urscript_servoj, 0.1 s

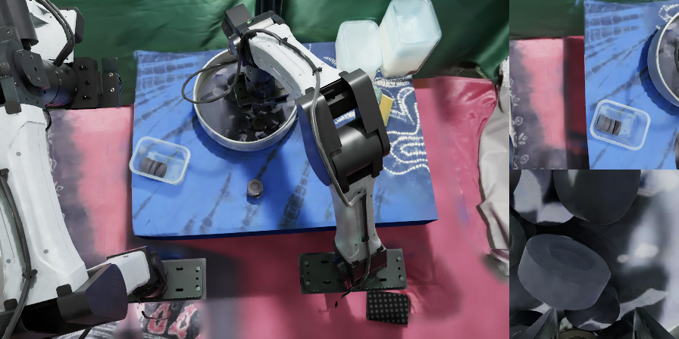R joints 25 120 93 -65 0 15, 353 -35 51, -3 -1 -100, 18 -98 1, 46. L joints 12 77 97 -83 6 11, 277 239 306, 46 -1 -89, -2 -100 1, 98. Camera -46 -12 869, 30 0 -95, -5 -100 -1
servoj([0.4391, 2.0912, 1.6164, -1.1280, -0.0018, 0.2571]) # right
rq_move(135) # right
servoj([0.2045, 1.3499, 1.6990, -1.4551, 0.1105, 0.1950]) # left
rq_move(0) # left

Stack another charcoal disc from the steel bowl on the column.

servoj([0.4413, 2.0937, 1.5795, -1.0813, -0.0016, 0.2486]) # right
